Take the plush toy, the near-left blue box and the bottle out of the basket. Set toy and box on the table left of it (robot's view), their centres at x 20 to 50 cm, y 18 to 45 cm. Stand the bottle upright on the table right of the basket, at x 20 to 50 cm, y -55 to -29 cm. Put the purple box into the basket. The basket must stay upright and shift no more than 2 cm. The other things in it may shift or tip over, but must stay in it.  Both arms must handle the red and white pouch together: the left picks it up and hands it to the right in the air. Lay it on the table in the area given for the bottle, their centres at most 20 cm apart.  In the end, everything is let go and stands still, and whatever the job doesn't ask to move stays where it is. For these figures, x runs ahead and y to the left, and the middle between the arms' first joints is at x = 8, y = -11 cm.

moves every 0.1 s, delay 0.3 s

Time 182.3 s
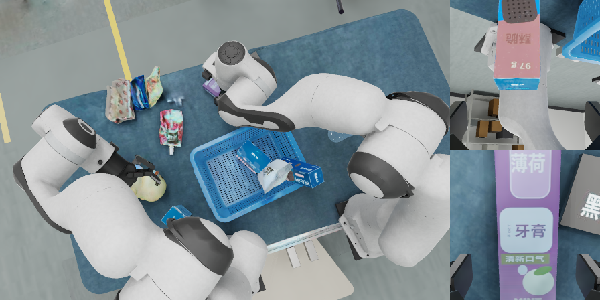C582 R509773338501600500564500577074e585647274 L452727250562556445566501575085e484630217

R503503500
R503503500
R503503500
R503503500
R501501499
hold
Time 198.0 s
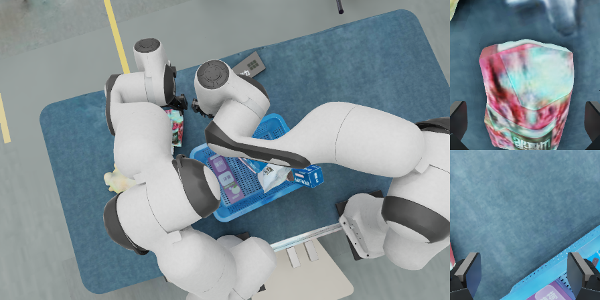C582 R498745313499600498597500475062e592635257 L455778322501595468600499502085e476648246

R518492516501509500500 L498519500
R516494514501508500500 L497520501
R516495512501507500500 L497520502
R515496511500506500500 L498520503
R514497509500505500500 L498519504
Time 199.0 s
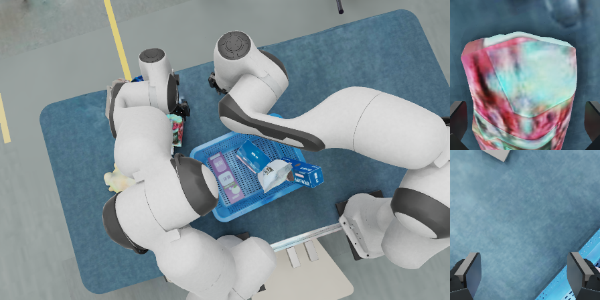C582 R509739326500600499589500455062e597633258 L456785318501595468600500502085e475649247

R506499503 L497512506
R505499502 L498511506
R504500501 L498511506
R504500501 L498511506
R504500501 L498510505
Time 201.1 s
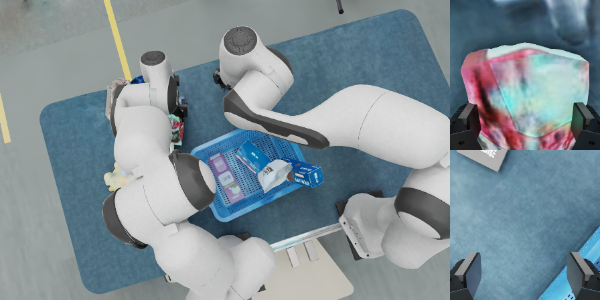C582 R512738328500600499588500452062e599632258 L456789319501595469600500503062e474652249

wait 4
L500492498
L500485498
L501470497
L501455496
L503449494
L506442494500495499490
L509441494500491499490
L509456493500492498490
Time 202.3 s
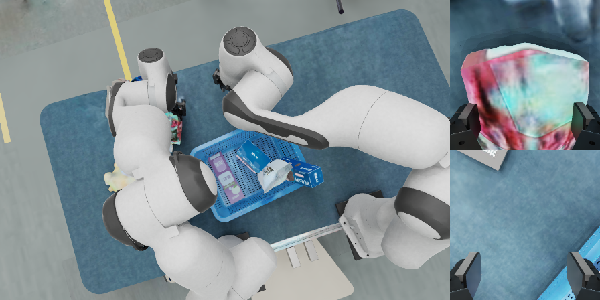C582 R512738328500600499588500452062e598632258 L455784320500595469600501504062e475650248

L511461494500487499490
L514466496500482499490
L516466498500477498490
L517463500500475498490
R501500502500503500523 L517460501500474499490
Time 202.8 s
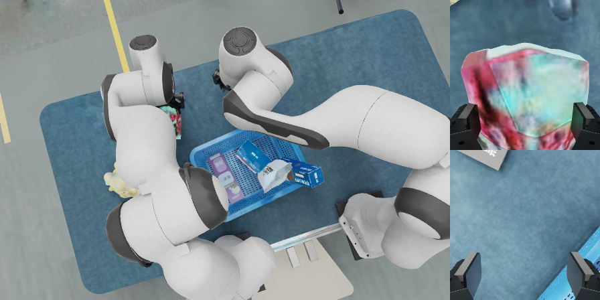C582 R512738328500600499588500452062e598632258 L456768320504595469599501515062e480643242

R501499502500505500523 L517459501500473499490
R503497504500512501521 L519461502500473499490
R504495505500518501507 L521464502500473499490
R506492506500523501500 L525470503500474499490
R507490506500526501500 L528474504500474499490
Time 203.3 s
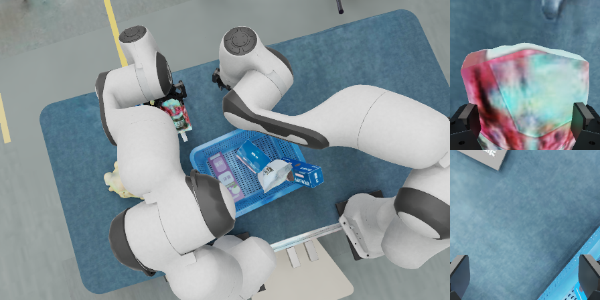C582 R512738328500600499587500450085e599632258 L461756323515595473587500548062e483639238

R507488506500528501500 L533480505500474499490
R507486505500528501500 L536484505500474500490
R508484505500528501500 L538487505500474500490
R508483504500528501500 L539490505500473500490
R508482504500528501500 L540491505501473501490
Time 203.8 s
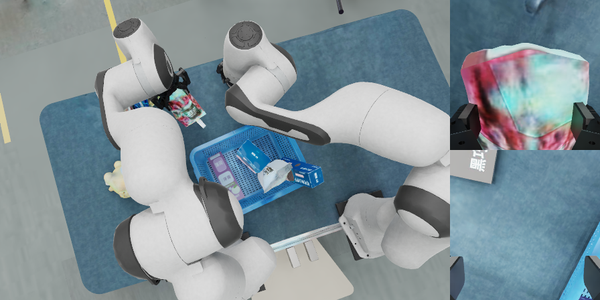C582 R513738331498600499571500429085e599632258 L469748327523595479569500573061e486637236

R508482503499528501500 L539492504501473501490
R508483502499528500500 L538491503501473501490
R509483501499528500500 L538491503501474501490
R507486499499521500500 L527492499501481501490
R507486498499519500500 L525493498501483501490
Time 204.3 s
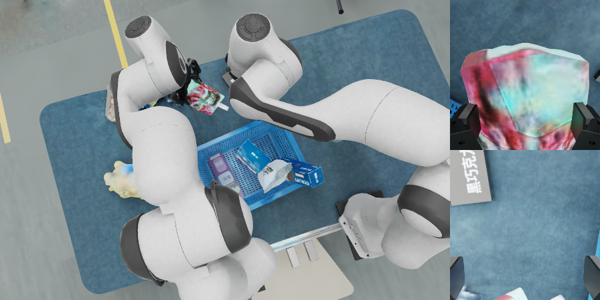C582 R515734335496600499541501409085e601631258 L483746333530595487538501593061e490635235

R507487497499518500500 L522493498501483501490
R507487497499518499500 L521494499502483501490
R507488496499514499500 L517494497502487501490
R507489496499512499500 L516495495502489501490
R507489495499511499500 L514494495501491501490
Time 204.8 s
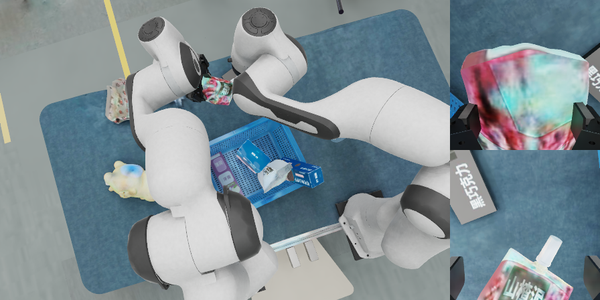C582 R517732336495600500521501402085e602631257 L491745336531595493517501598061e493633233

R507489495498511499500 L514495495501491501490
R506489495498510499500 L514495496501491501490
R506489495499510499500 L514495496502491501490
R506489496499510499500 L514495495502491501490
R505489495499509499500 L512495494502493501490
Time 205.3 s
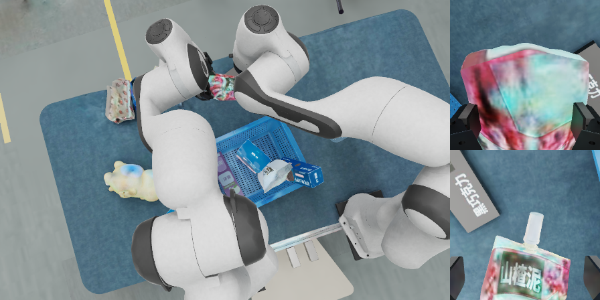C582 R518731337494600500508501400085e602630257 L496744338531595497504502600061e495633232

R505490495499507499500 L509495493502495501490
R505490494499505499500 L506495492502497501490
R504491494499504499500 L505495492
R504491493499503499500 L504496492
R504491493499503499500 L504496492
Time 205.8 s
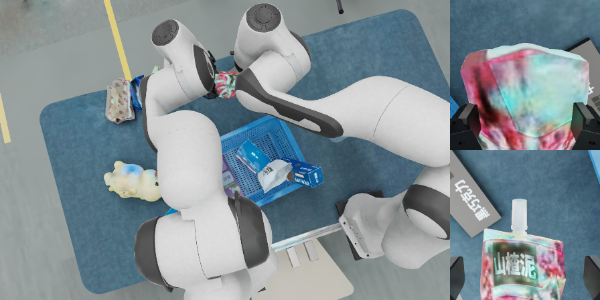C582 R518731338494600501501501400085e603630257 L498744339531595500498501600061e496632232

R504491494 L504496492
R503493496 L503497493
R503497498 L502497496
R502501500
R502503501
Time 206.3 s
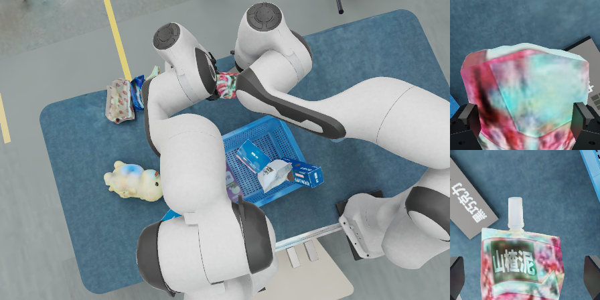C582 R519729337494600500499500400085e603630256 L499743337531595501496500600061e497631230

R501504501 L499502503
R500503501 L499503503
R500502501 L499503503
R499501502 L500503503
R499501502 L499503503
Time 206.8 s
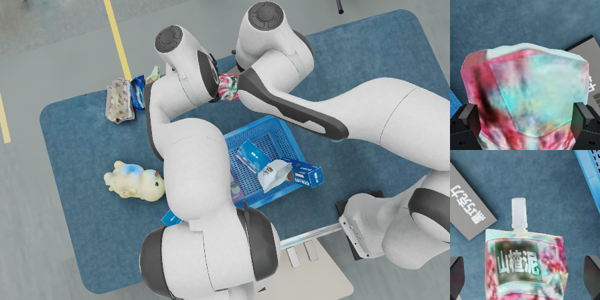C582 R519728336495600499498499400085e604629256 L500742336530595502496499600061e499630228

R499501502 L499503503
R499501502 L499502503
R499501502 L499502503
R499501502 L499501503
R499501502 L499500503
L499499503
L499498502
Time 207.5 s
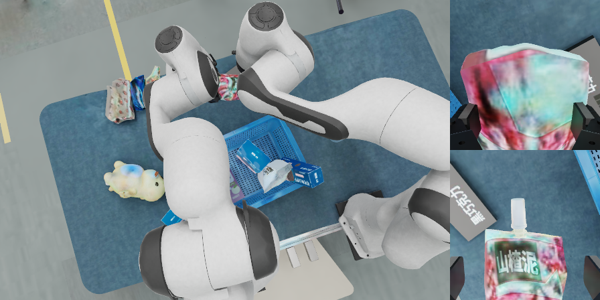C582 R519728336495600499498499400085e604629256 L500743336530595502496500600061e498630229

L499498501
hold
hold
hold
hold
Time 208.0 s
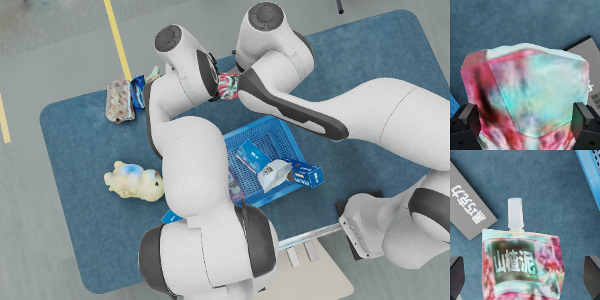C582 R519728336494600500498500400085e604629256 L500743337531595502496499600061e498631229

hold
hold
hold
hold
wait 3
R498504501
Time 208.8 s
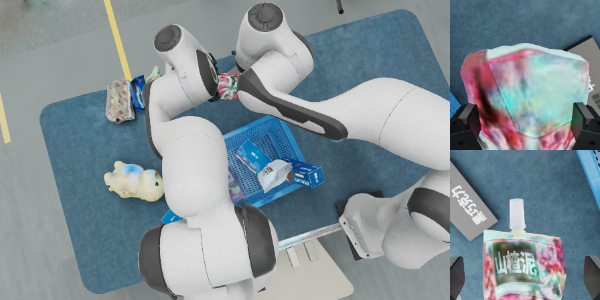C582 R519729336495600500498500400085e603630256 L499743337531595502496500600061e498631229

R497509501
R496519501
R496525501
R497528500
R499526499
R500521498
R500515498
R500511498
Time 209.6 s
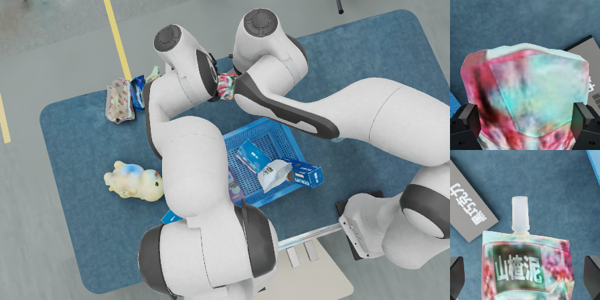C582 R518735337495600500499500400085e601631258 L499743337531595502496500600061e498631229

R500509497
R501510497
R501511497
R501509497
R501506497
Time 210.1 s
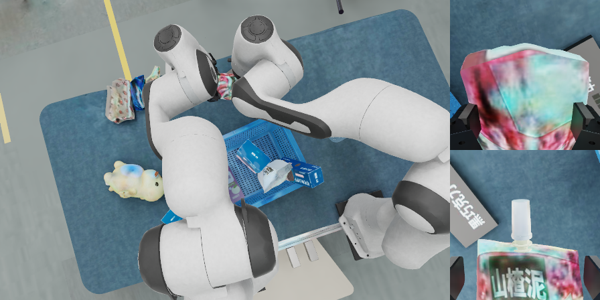C582 R517741337496600501499501400085e599632259 L499743337531595502496500600061e498631229

R500503497
R500501498
R500500498
R500500498
R500500498
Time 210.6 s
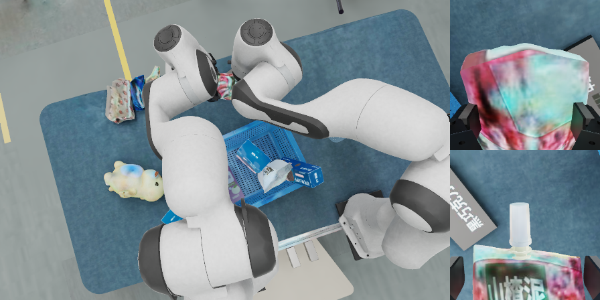C582 R518743337496600501499501400085e598633260 L499743337531595502496500600061e498631229

R500500498499500501460
R501500499499499501460
R501499500500499501460
R501499500500499500460
R502499500500499500460
R502499500500499500460
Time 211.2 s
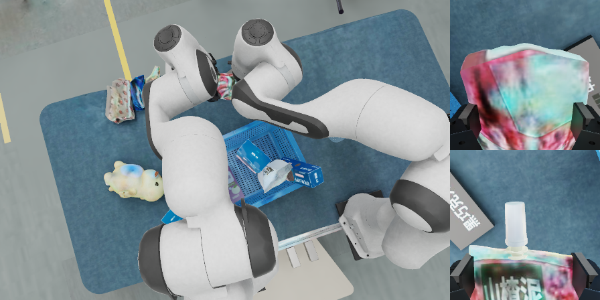C582 R517743336495600500498500400063e598633260 L499743337531595502496500600061e498631229

R502499500500499500460
hold
hold
hold
hold
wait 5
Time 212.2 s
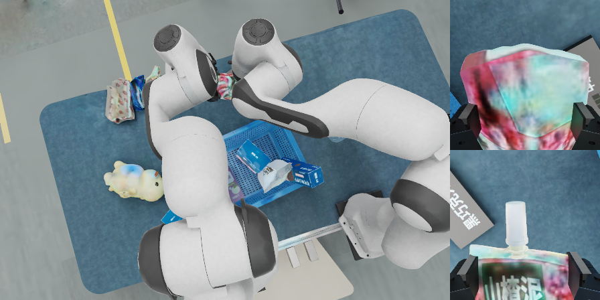C582 R517743337494600500499500400059e598633260 L500742337531595502496500600061e498631229

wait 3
L499500500500500500524
L499500500500500500524
L498494500500500500524
L497488500500500500518
R504500501500503500490 L495474500
R509500503500503500490 L494462499
